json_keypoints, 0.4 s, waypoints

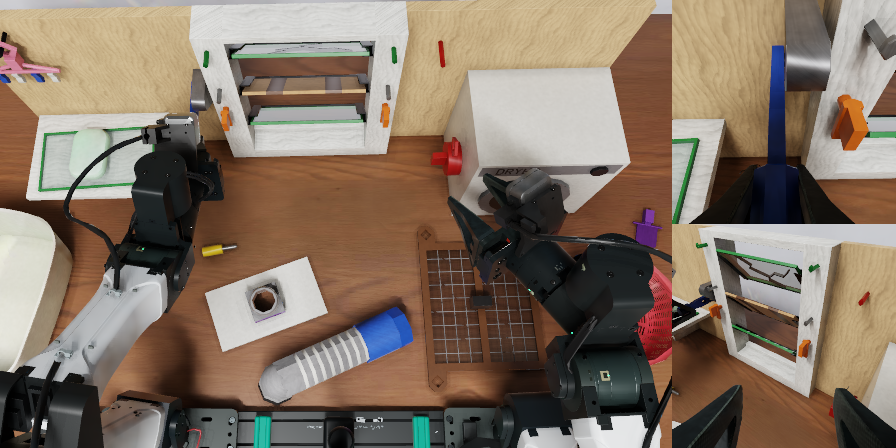R 263 -154 302, 82 54 -20, 55 -84 0, 48. L 398 214 170, 91 2 -42, 2 -100 1, 20. Camera 13 8 914, 33 0 -94, 0 -100 0
{"right": {"points": [165.0, -218.1, 326.1, 244.8, -125.3, 301.9, 281.9, -181.9, 302.1]}, "left": {"points": [289.5, 212.3, 221.2, 398.6, 194.2, 170.6, 397.8, 234.3, 170.4]}}

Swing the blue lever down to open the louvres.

{"right": {"points": [164.7, -218.3, 326.3, 244.0, -125.1, 302.0, 281.6, -182.0, 302.0]}, "left": {"points": [287.2, 211.2, 196.2, 401.1, 195.0, 157.3, 400.0, 233.0, 156.9]}}
